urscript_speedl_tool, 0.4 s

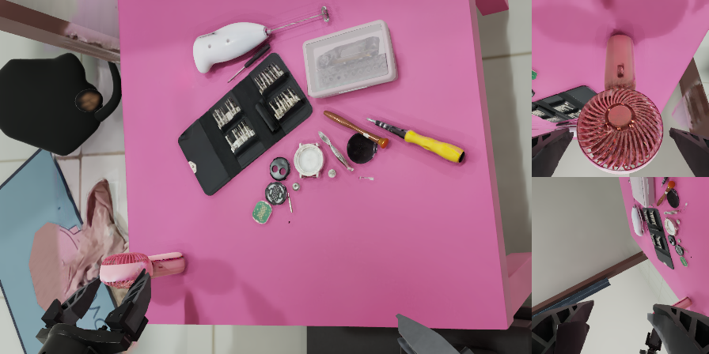R -148 507 -122, -76 17 63, -18 87 -45, 49. L -553 577 -104, -3 72 70, -100 3 -8, 77. Camera 701, -50 87 4, 87 50 0

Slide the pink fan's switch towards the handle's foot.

speedl(in_tool([0.000, 0.000, 0.000, 0.00, 0.00, 0.00]), a=5) # right
rq_move(94) # right
speedl(in_tool([-0.048, -0.003, -0.119, 0.00, 0.26, 0.00]), a=5) # left
rq_move(0) # left
